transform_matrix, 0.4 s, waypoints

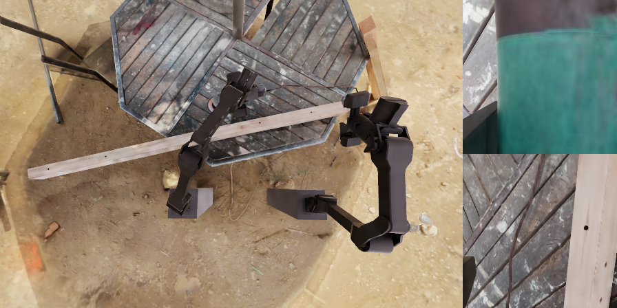R 350 -332 267, 70 -4 -72, -70 -24 -67, 82. L 503 56 122, 55 -1 -84, -82 -19 -54, 57. Camera 81 73 866, 19 1 -98, 1 -100 -1
right matrix: 0.145 -0.702 0.697 0.350 -0.969 -0.242 -0.042 -0.332 0.198 -0.670 -0.716 0.267; gripper: 0.082
left matrix: 0.150 -0.824 0.547 0.503 -0.982 -0.186 -0.011 0.056 0.111 -0.536 -0.837 0.122; gripper: 0.057

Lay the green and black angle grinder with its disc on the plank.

right matrix: 0.146 -0.705 0.694 0.349 -0.968 -0.246 -0.046 -0.332 0.203 -0.665 -0.718 0.267; gripper: 0.084
left matrix: 0.144 -0.810 0.568 0.505 -0.981 -0.191 -0.024 0.056 0.128 -0.554 -0.823 0.134; gripper: 0.017
